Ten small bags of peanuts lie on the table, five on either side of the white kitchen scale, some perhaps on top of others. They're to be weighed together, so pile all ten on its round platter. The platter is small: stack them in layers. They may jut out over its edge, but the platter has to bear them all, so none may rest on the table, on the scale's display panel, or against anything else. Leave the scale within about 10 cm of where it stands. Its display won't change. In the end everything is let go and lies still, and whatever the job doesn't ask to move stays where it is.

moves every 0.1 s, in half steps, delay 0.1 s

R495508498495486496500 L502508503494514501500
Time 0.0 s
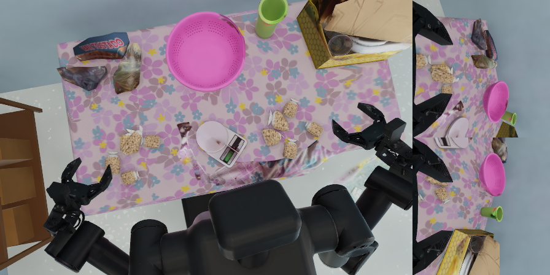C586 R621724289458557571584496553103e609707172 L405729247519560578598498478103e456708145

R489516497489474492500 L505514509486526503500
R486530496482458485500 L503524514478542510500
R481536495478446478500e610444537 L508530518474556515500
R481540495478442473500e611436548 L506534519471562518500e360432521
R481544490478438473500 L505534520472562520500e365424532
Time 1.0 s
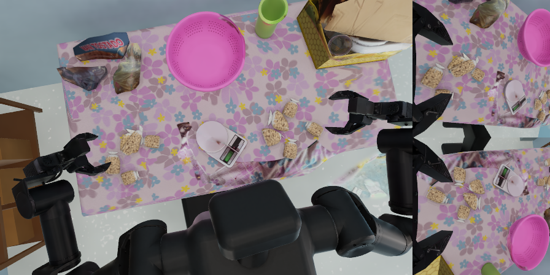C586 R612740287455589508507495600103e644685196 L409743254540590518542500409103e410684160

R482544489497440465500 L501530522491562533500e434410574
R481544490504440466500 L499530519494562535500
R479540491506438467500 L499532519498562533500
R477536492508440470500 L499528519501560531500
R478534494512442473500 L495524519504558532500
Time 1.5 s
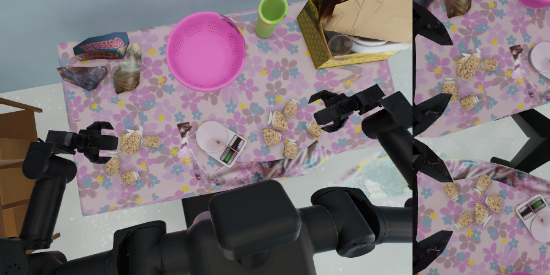C586 R608751286486599494453498588103e652669213 L411752260517599499487501401103e397666177

R483526494510456481500 L492514514504546528500
R486518492507468487500 L516506532510530510500
R493510495505484493500 L506498519507514505500
R494504494 L506500506
R498502497
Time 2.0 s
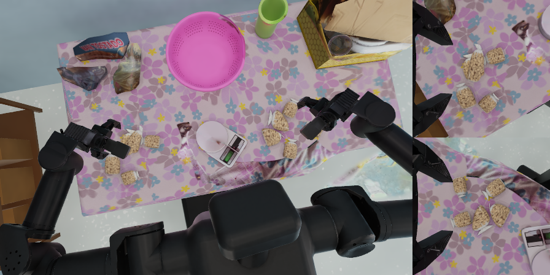C586 R605755285501600500429500570103e653661222 L410756263500600500459500409103e396666183

hold
hold
R493518508499492503477 L522516499500494500475
R490534519499482503477 L544530501500488500475
R500546532500472496481 L583552497501480497479
R507534526501476493492 L562536500501486497492
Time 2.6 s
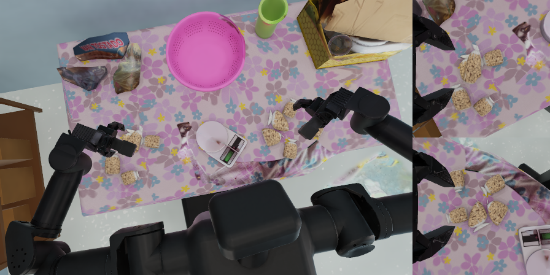C586 R601760288496600501424496564084e651653232 L415760263498600500466499406082e398672182

R506552522497468490500 L577542498499486494500
R489572529496462497500 L584554506502476499500
R485578538496458497500 L619570500502476495500
R491564525496468497500 L597554501500482496500
R495546519498478497500 L574536502499486494500
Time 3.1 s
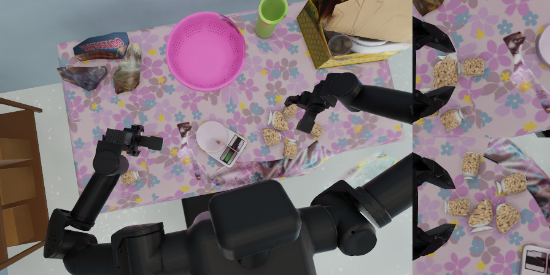C586 R599773297498600501409498540080e635640260 L432773263497600500483500401078e406690182

R498524508499490498500 L535516506501492497500
R499508503 L514506501
hold
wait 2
R499520503
R500540504
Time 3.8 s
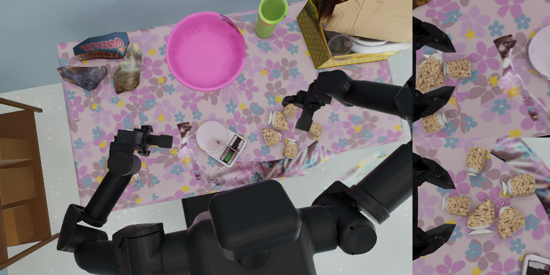C586 R599779299499600500405499532080e629643266 L441777263500600500489500401078e412697183

R503552501501500497500
R504554500
R503544496
R503536498
R500520500500502500460
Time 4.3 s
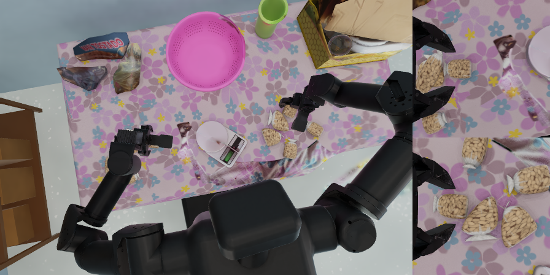C586 R599791300500600501405500532080e624650270 L441777263500600500489500401078e412697183

R499506498499502498460
R498500501500500500460
R499500503500500500460
R501500502500500500460
R501500502500500500460
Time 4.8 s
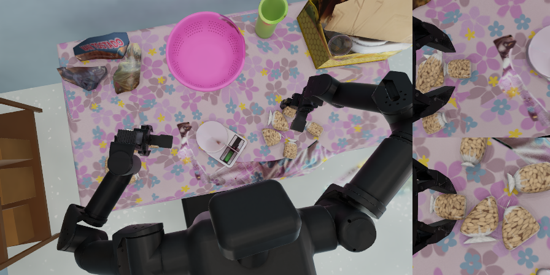C586 R599792300500600500405500532059e624652271 L441777263500600500489500401078e412697183

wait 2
R500472500
R500444500
R467430494501518502490
R438432484501536502490
R405456470502548503490
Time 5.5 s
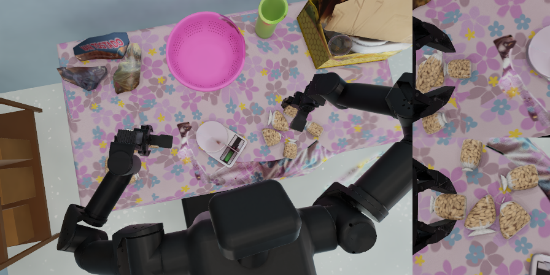C586 R596782298502600500409502542059e627647268 L441777263500600500489500401078e412697183

R392480467502556503490
R387492453499556503490
R388496451498554501490
R383496451497554504490
R383498451497554504490
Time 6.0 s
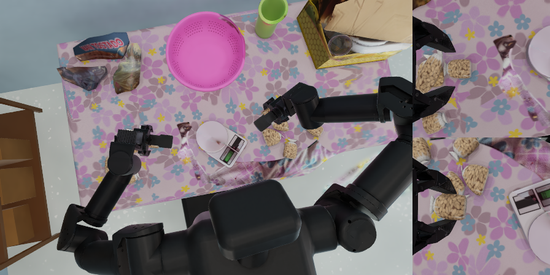C586 R571778291502600501444500583059e624652270 L441777263500600500489500401078e412697183

R384500453499554503490
R381500452499556503490
R381502452497556504490
R381506455498558505490
R382508454497558506490
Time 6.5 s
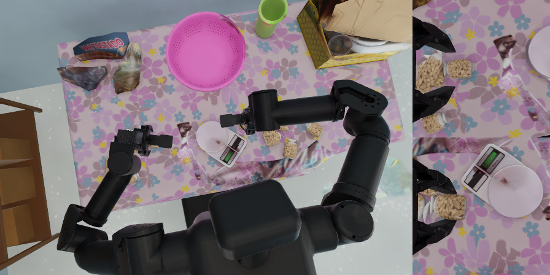C586 R544777282503600503494497600059e607675274 L441777263500600500489500401078e412697183

R386512447492560507490
R409506468497554502490e430538493
R419504470496548500490e443512504
R456504488499530498490e466500505
R493504504503508496490
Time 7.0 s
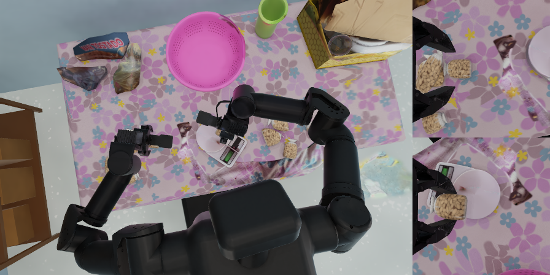C586 R523779272499600499534501594059e592691270 L441777263500600500489500401078e412697183

R501500506
hold
hold
hold
hold
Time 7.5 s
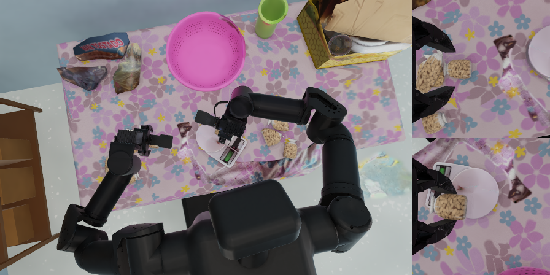C586 R522779273501600500535500594059e590691270 L441777263500600500489500401078e412697183

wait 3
R501512497498500501490 L498522501
R502526495496500500490 L498544501
R503528494e495490507 L499558498499498498500
R500526496e495484512 L498560501
R504512507503500498514 L500548500
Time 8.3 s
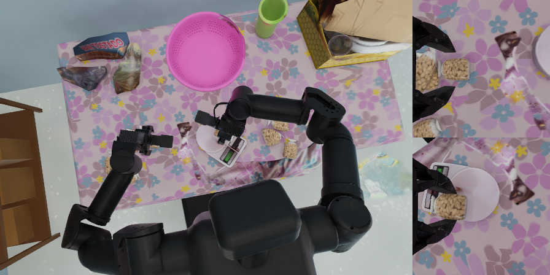C586 R522783271500600497536503593059e590690271 L440785263500600500490500401078e414699184

R503502501502500499511 L502536499
R500500500500500500509 L502518499500498500460
Re499490507 L500506500500498500460
Re499490507 L501500502500500500460
L502500499500500500460
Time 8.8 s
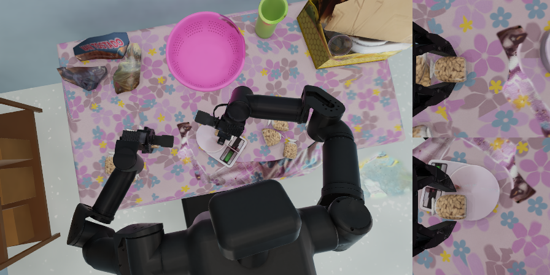C586 R522784272501600499536501593069e589688272 L440792263500600500491500400057e416702184

L502500499500500500460
L502500499500502500460
R501474497
R503446498
R530440500503480501500 L513486495
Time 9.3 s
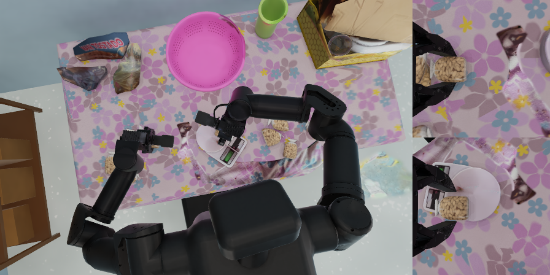C586 R523781271501600498536502593069e591687273 L440792263500600500491500400057e416702184

R559446495503460501500e546436525 L526472490
R583470484501448502510e563438518 L521442493
R601490487504438500510 L509416495
R608500472502438499508 L528416514503504501490
R604502465500436500500e580410499 L557430523503510501490
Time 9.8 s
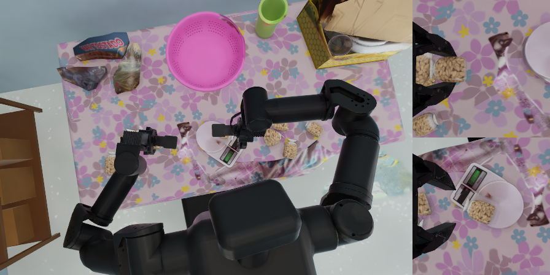C586 R541773269500600500495500600077e605674275 L445779262500600499490499400057e415701184

R610504463499434498500e572386498 L596456536502516499490
R622504468500436496500 L613474547503520498490
R620508469500438496500 L625486547503520496490e549536580
R623510470500438496500 L622488546502520499490e551528586
R625512469498440497500 L619490548503520501490
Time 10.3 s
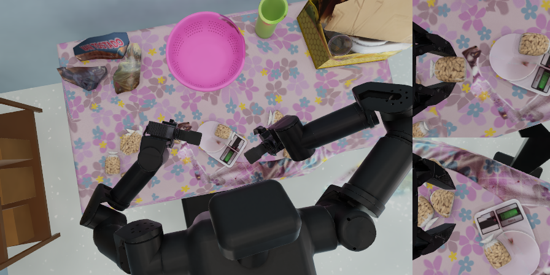C586 R565776261498600501439498579079e620651273 L470772269500600499476499403057e425708197

R628512470499440494500 L621494549503520498490
R624510476501442493500 L618498544501520497490
R619510479499444494500e480452505 L613498542502518499490e565504578
R597508485499456494500e486472503 L586498534502514499490e544494567
R574506488500470496500 L560496529503512501490
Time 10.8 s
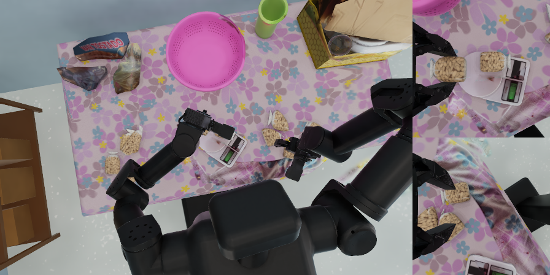C586 R589778254497600500408497538079e619635273 L497772278500600500461500408057e440713214

R538502495501486497500 L528496517
R521500497 L510496506
R505500502 L497498504
R504500500
R504500500
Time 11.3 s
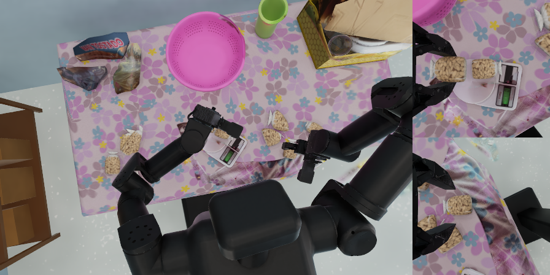C586 R598779253499600500403499526079e618633273 L504772281500600501457501410057e444713220

R504500500
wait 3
R503520501 L498520501
R503540501 L498540501
R502550495499500498500 L501552497499500503490
R501552493 L502554495e504498507
R499544494 L503544494e499494510
R499536494 L496532500
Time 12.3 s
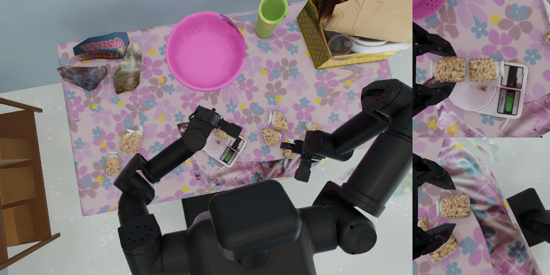C586 R599789253500600501403500526079e617643275 L505782281500600501456501410057e445713220

R500520496498502501460 L497516502499498503514
R500508496498502501460 L499506498498500501511
R499502498500500500460 L504498500500500500508
R497502499500500500460
R499502498500500500460
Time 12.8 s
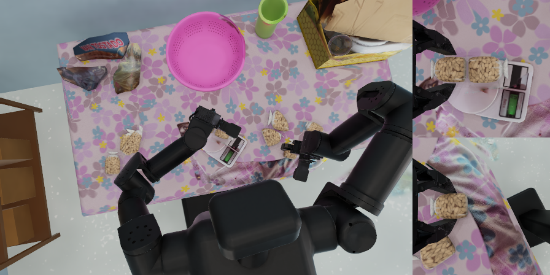C586 R599792253500600500404500526058e617646275 L504785282498600501457500410066e445713221

R497500499500500500460
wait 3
R497472499 L500472500
R497444499 L499446498
R467430507500488500490e497434495 L466440485502492499500
R435428511500476500490e477438504 L436444467502484499500e428478478
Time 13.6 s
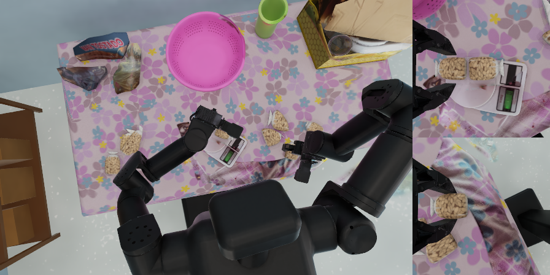C586 R598786252501600499403501525058e616641275 L504778280498600500458500409066e443712220

R397450516502466503490 L406476443500478500512e411476451
R377472518502458503490 L390498431499478503512
R369482512499454503490 L383512421497474502509
R370484506499454503490 L384512420498474501500
R371486511501456502490e419506520 L383514419498474501500
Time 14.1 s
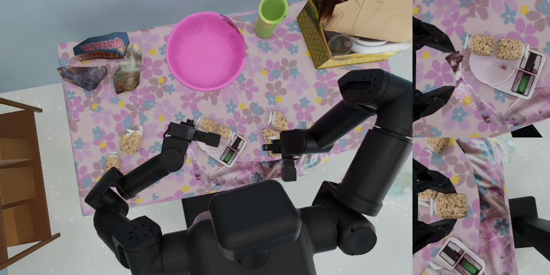C586 R572776255501600500400501491058e600634280 L481773267499600501477501403077e423705206

R371486511500456500490e428508515 L384514416497474502500
R367484513499456503490 L384514416497474502500e428424417
R367484513500456504490 L384512416497474502500e433412421
R371488515501454502490e431522504 L380510416496474505500
R373492514501454502490e439536502 L381512415495474503500
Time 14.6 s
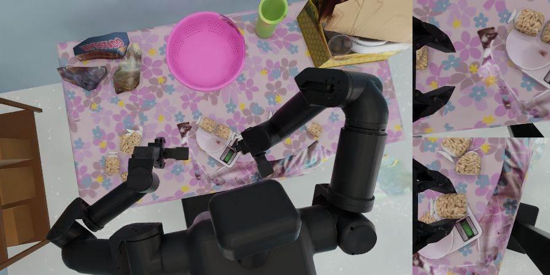C586 R543772257501600499410500456058e580635284 L456775250501600501499501400078e407691186

R366498511500458504490 L382512412495476503500
R366500511501458502490 L388508418496478505500
R420500508501476502490e464538497 L424504442496488505500
R424502508501476502490e484560500 L427504447496492505500
R453506499496484500490 L446504461497492504500
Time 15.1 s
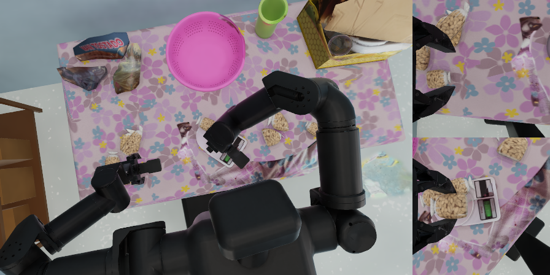C586 R513771261501600501434502425058e563644282 L431777233502600501521500402078e395657182

R419504499497478504490 L412502453496488509500
R428506506500474500490e489602488 L430506452498484501500
R424504495497482502490e494618481 L417500462498488505500
R459504488494494501490 L459498484499494503500
R481504487495502503490 L478498494
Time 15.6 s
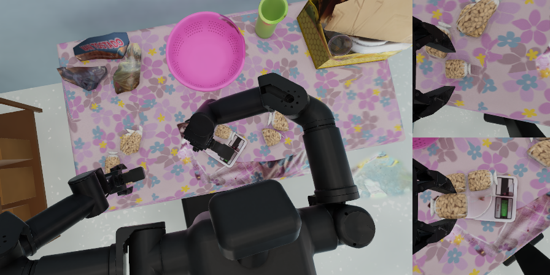C586 R497772263501600501449502414058e560663280 L416779222501600500532499405078e394639189

L497498502
hold
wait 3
R500518504501494502490 L499520503
R498536508503490501490 L499540503
R501548502e502566478 L506554499502498499500
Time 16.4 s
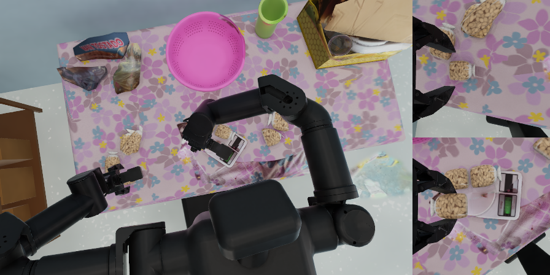C586 R496775263499600502452501412058e559667279 L414781223499600500532500405078e394641188

R497550490 L508558498
R499542489 L509550495
R499532494 L509540495
R499516494498502501514 L507522496500496500460
R499504494498502501511 L506508494500498500460
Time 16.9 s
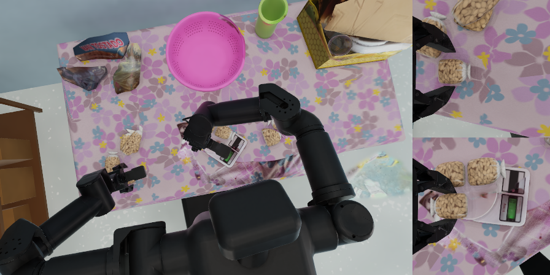C586 R496785263500600502453501412058e560680274 L414792223499600500532501405073e394655182

R500500500500500500509 L505502497499500498460
L504500500499500498460
L504500500502500499460
L503502498502500499460
hold
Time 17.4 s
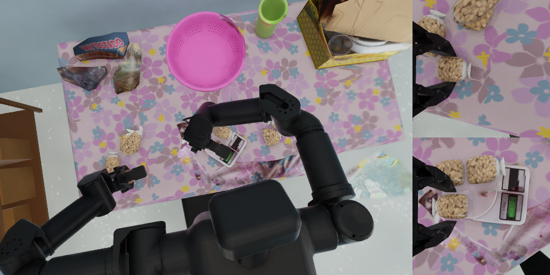C586 R496785263500600501452501412067e560680274 L415792223499600501533501406058e394656182

hold
hold
R500474500 L499472498
R502446499 L499444498
R532436507500502500500 L511420512499506503490
R565440514 L530408520501512502490
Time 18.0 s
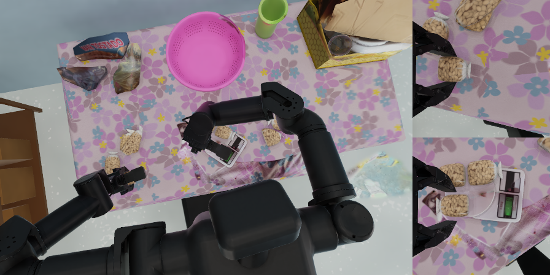C586 R496780262500600501452501412067e561679275 L416787222501600500534500406058e394649185

R598468519501504502508 L572434535503520501490e500476521
R614492516501506502508e626498508 L598466544502526503490
R627504514500506500506e629498497 L635486544503526496490
R626506508498506501500 L645494533501524493490
R627504509498506501500 L651492537500524496490e569724427
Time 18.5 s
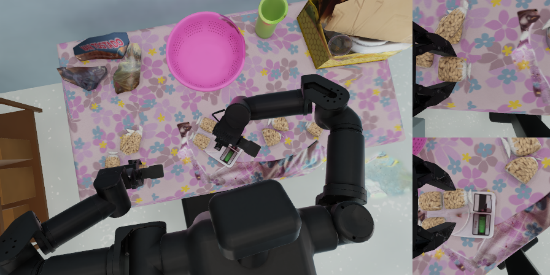C586 R524773267500600502449502414075e591675278 L434774229497600499513500401058e395657184

R628506508497506499500 L676484560504528495490e588724476
R628506508497506499500 L697476578506534494490e601714526
R628506508500506500500 L704474585506536494490e610692565
R628504508500508500500 L698478584508538493490e612658589
R627504507497508499500e591460446 L674482577508534493490e602614592
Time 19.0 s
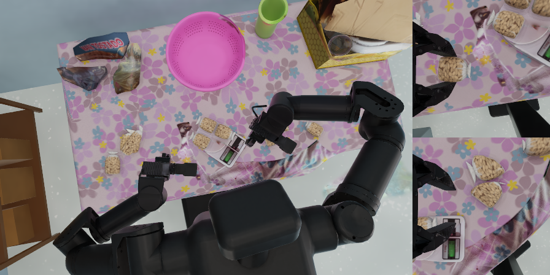C586 R553775270500600502446501416075e618670271 L461773235496600497495496400058e409693178

R627504509497506499500e582456442 L642490565505528497490
R627502514500506500500 L632496559505528497490
R627502514502508499500 L628500552503528496490
R628504511500508500500 L622500551503526496490
R625504510500506500500 L590496550507522501490
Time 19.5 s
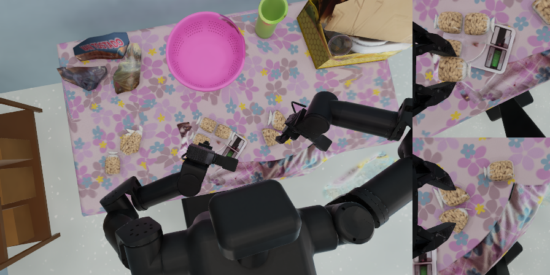C586 R590777273499600500441500419075e640660253 L502773249500600498465498406058e433713202

R627502509499508498500 L569494537504516500490e545498569
R620502509499508498500 L536496519502508499490e521492546
R619504511502508499500 L512494516
R592502508500506500500 L500498509
R568502503 L501498506
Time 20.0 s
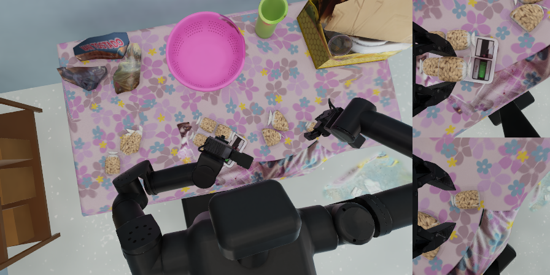C586 R620778276500600500437500422075e650655237 L513772254500600500456500410058e441713216

R531500506 L500498504e496490521
R510500501 L500498504e496490521
L497498506
hold
hold
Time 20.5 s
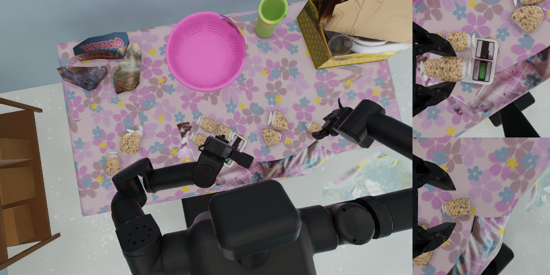C586 R627778277500600500437500423075e652654233 L513772255500600501456500410058e441712218

hold
hold
hold
hold
hold
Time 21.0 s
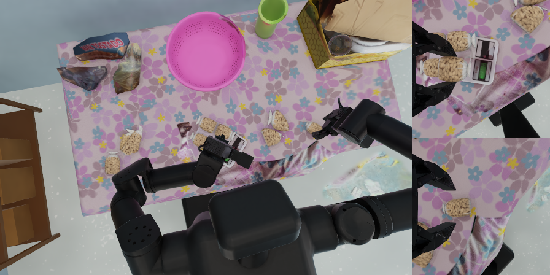C586 R626778277500600500437500423075e651654234 L513772255500600500457500410058e441712218

hold
R497520499 L497516502503494505490
R497540499501498502500 L490534503506488510490
R498552492 L497548495504494507490
R501556490 L502554492e506502499
R500546491 L502544492e503498505
R504536491 L500530500
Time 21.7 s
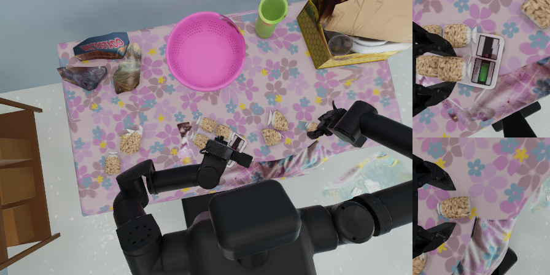C586 R625787278499600501437500422075e649657238 L512781255496600504461502408058e442713217

R505520493499498498460 L501514502500500500514
R503508494499498498460 L501506497497500499511
R503502496500500500460 L503502498497500499509
R501502497500500500460
R501502497500500500460
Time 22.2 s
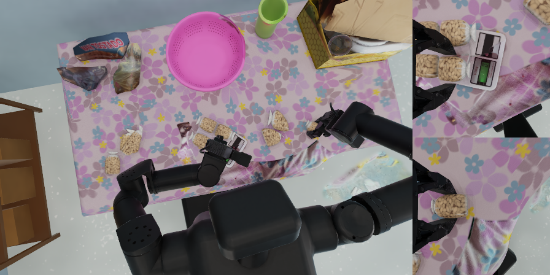C586 R625791277499600501438500422054e648659240 L511785255495600503461501408067e443713217

R501502497500500500460
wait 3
R489474497 L499472498
R478448498500498500490 L499446498
R445432508 L466438501502510499500
R419426511503496501490 L431444495502520499500e411446513
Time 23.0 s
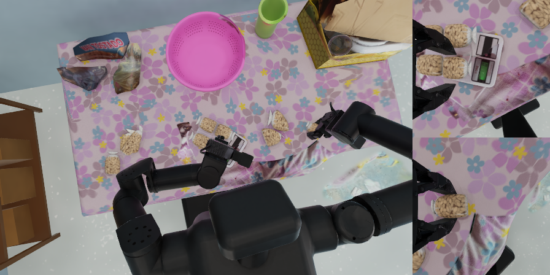C586 R622785275500600500438500422054e649657239 L511778254496600502460500409068e440711218

R390444511503494501490 L390470493503526501517e377428489
R373464514504494503490 L373492493503534501517
R366474511501492502490 L359504485499532503512
R367476508501492502490 L359502490502530503500
R368478510503492501490 L358502488502530503500
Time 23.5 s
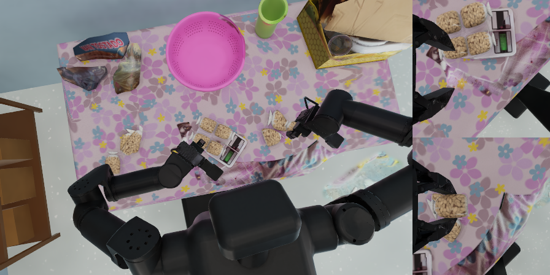C586 R593774276500600500440500420053e641658251 L486774249499600503435501424084e413693211

R370478506500494500490e423508584 L358502488499530503500
R368478505e415504582 L356502489500530504500
R372476512503494501490 L355504492502530503500
R370482509503492501490 L358504488499530503500
R369484507503494501490 L358504488500528504500
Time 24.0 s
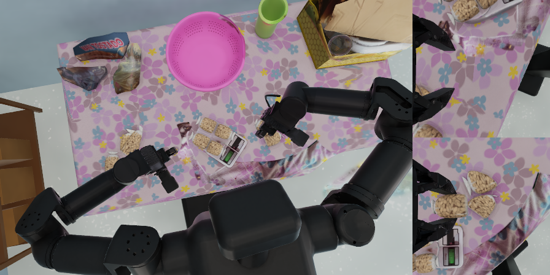C586 R559769276499600500443499418053e620662271 L454776244501600502414502450084e397670195

R366490506503494501490 L359502490500528504500
R366494506 L361502486499530503500
R368500505500494500490 L363502489500530504500
R370502506e370498522 L365504488500530504500
R399502504e398496511 L374504488499530503500
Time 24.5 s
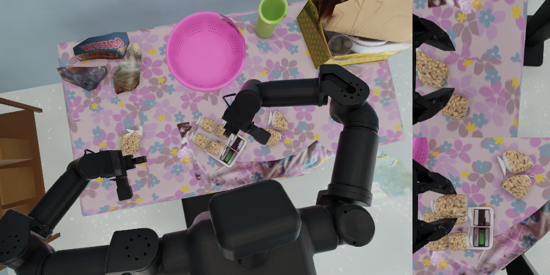C586 R525768277499600500447499415053e592664282 L421778239501600501402501479084e394659187

R430502507503496501490 L376502487499528503500
R468502504 L407500493501520502500
R491500500 L430498493501514502500
L467498498500508500500
L488496500
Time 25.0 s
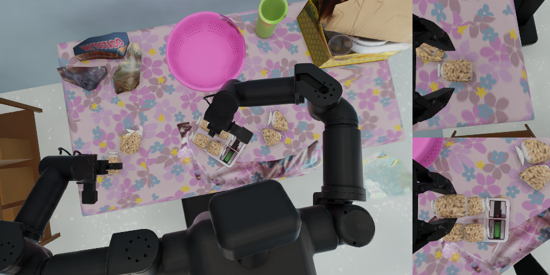C586 R513768277499600501448500414053e578664283 L397779236500600500400500501084e394657186

L499496503
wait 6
R497514499502496499490 L501520506
R495528498503492498490 L501540511
R496532493502494499490 L505556504
R500530496 L505560497
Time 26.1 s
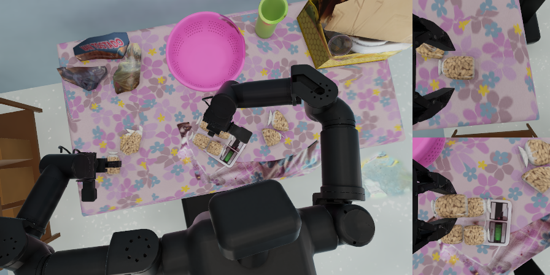C586 R512771278499600502451502413053e576666282 L396783238500600501400500500084e394659188

R501518497500500500514 L505550493
R500506496500500500511 L505540493
R499502498500500500508 L503524494497502499460
R501502497e503512496 L504510495499502498460
Re503512496 L503504496500500500460
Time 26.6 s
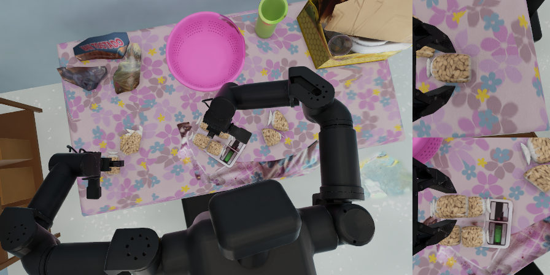C586 R512774278499600503452502412063e576668282 L396792238500600501400500501071e395663192

L500504496500500500460
L500504496500500500460
L503504496498500501460
R500470500 L501502497
R500442500 L501502497
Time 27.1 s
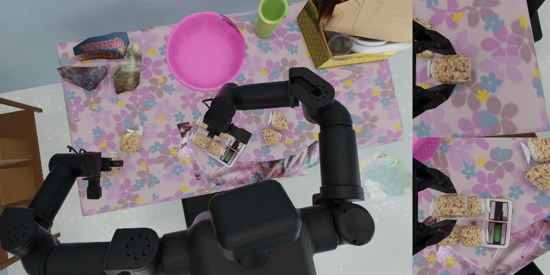C586 R513774277500600502452502413063e578668282 L397792238500600501400500501065e395663192

R528434509500514500500 L503476496
R562438516502528499500 L501448497
R596468520503540501540 L508418507503496501490
R611494518501546502540 L519400514503492501490
R624514513497548499531 L557418521503482501490
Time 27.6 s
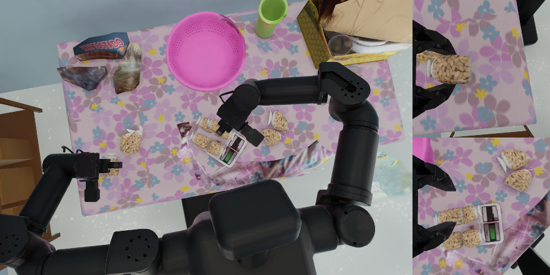C586 R527762280500600503433502426081e595662281 L399781237500600499400500499065e394659188

R622524509497548499513 L587442532505472502490
R621534508497550499500 L609464526502470499490
R619540507498550501500 L614474523500468500490
R616546506498548501500 L624480520499468498490
R616550506497546499500 L628482515499468498490
